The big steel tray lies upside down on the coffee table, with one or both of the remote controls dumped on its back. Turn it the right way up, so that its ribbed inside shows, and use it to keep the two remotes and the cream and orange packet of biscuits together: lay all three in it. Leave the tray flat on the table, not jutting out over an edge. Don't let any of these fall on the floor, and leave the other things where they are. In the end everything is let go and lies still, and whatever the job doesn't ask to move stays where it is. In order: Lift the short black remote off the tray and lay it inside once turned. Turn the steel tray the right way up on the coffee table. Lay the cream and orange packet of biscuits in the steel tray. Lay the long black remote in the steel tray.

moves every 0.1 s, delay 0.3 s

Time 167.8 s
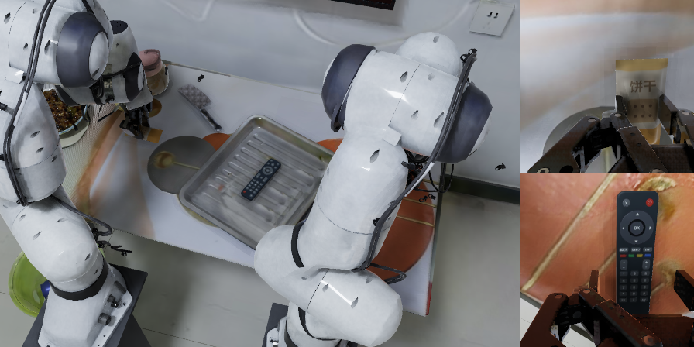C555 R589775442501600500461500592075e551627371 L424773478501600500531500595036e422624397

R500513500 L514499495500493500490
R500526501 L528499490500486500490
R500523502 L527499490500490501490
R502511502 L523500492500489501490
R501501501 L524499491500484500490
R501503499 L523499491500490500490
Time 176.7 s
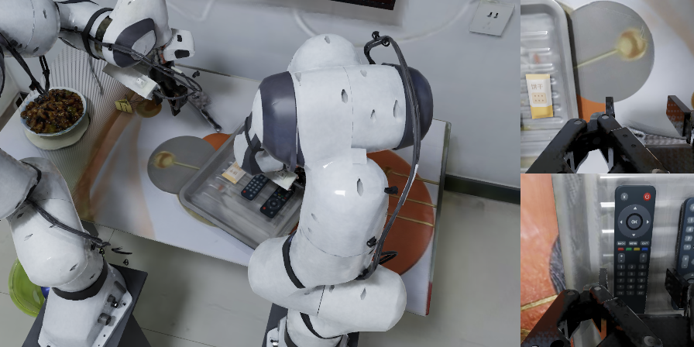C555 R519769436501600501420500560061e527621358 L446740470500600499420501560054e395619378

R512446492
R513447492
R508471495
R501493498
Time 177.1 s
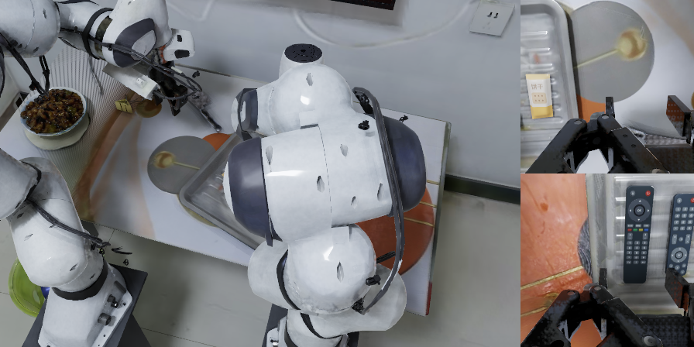C555 R525744433501600501420500560061e520619332 L446740470500600499420501560054e395619378

R498507500
R499502501
hold
hold
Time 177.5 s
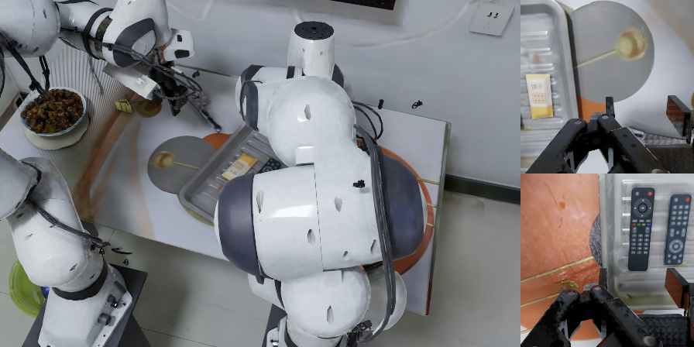C555 R527736432501600500419501559061e519620323 L446740470500600499420501560054e395619378

hold
hold
hold
hold
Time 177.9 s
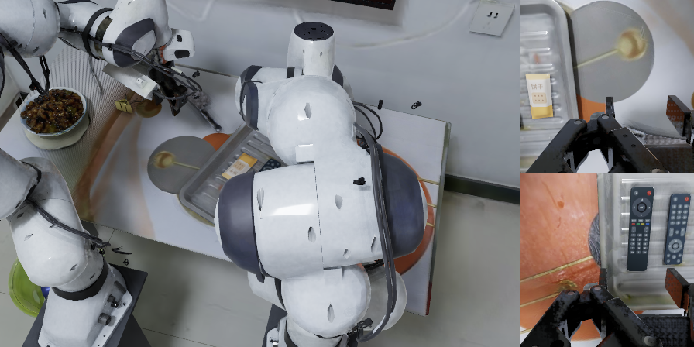C555 R527736432501600501419500559061e519620324 L446740470500600499420501560054e395619378

hold
hold
hold
hold
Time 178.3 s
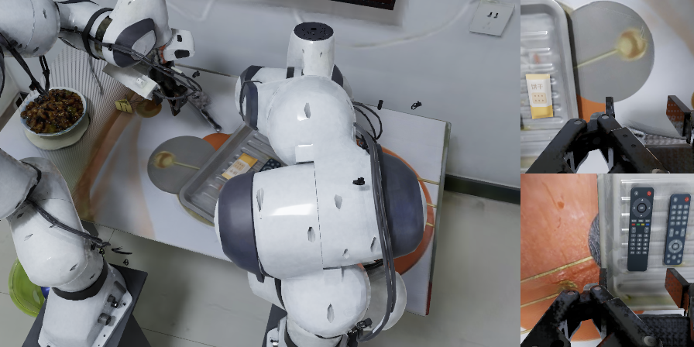C555 R527736432501600501420500559061e519620324 L446740470500600499420501560054e395619378

hold
hold
hold
hold
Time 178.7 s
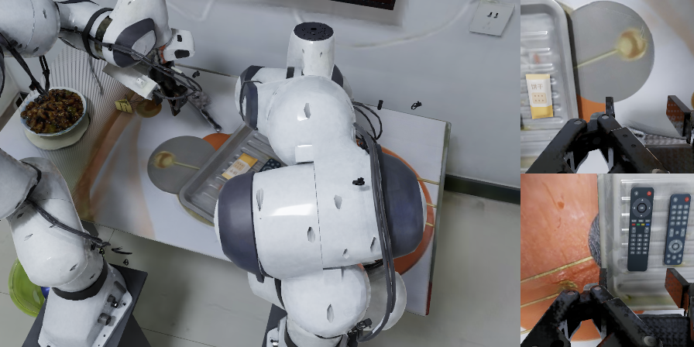C555 R527736432501600500420500559061e519620324 L446740470500600499420501560054e395619378

done
